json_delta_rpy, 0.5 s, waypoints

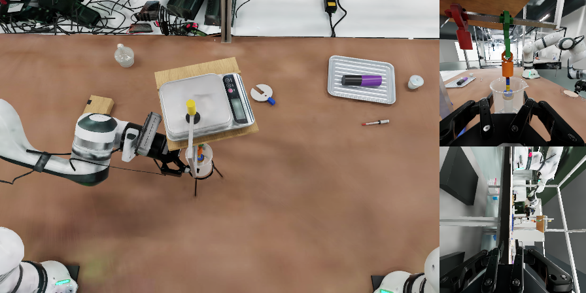R -245 -126 2, 93 36 1, -2 3 100, 32. L 342 71 198, -23 -97 -13, -97 23 0, 68. Camera 3 0 1023, 42 2 -91, 3 -100 -1

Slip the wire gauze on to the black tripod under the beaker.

{"right": {"position": {"x": 12.8, "y": 7.7, "z": 2.5}, "rotation": {"roll": 1.7, "pitch": 1.0, "yaw": 2.2}, "grip": 0.35}, "left": {"position": {"x": 0.0, "y": 0.0, "z": 0.1}, "grip": 0.31}}
